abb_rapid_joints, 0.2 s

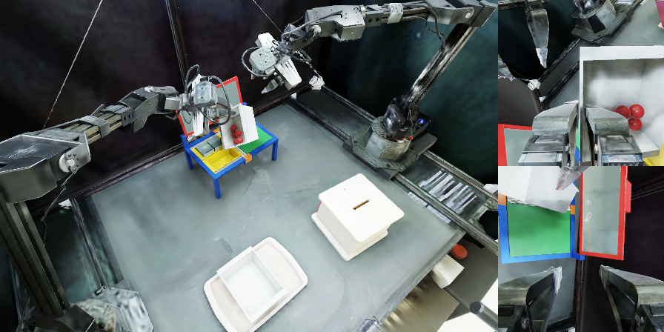R joints -35 -9 15 -16 53 -36, 276 -150 261, 49 30 -82, 85 8 53, 45. L joints 43 21 0 -74 52 137, 261 -35 226, -22 -88 -42, -68 45 -58, 2. Camera -246 265 681, 53 -38 -76, -59 -81 0
T_ROB_R: MoveAbsJ [-34.6,-9.2,14.8,-16.5,52.6,-36.4], vmax, fine, tool0;
T_ROB_R: g_MoveTo 44.9;
T_ROB_L: MoveAbsJ [43.5,20.9,-0.1,-73.7,51.5,137.0], vmax, fine, tool0;
T_ROB_L: g_MoveTo 2.3;

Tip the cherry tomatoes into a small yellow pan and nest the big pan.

T_ROB_R: g_MoveTo 44.6;
T_ROB_L: MoveAbsJ [44.3,20.9,4.4,-81.5,51.6,145.0], vmax, fine, tool0;
T_ROB_L: g_MoveTo 0.0;
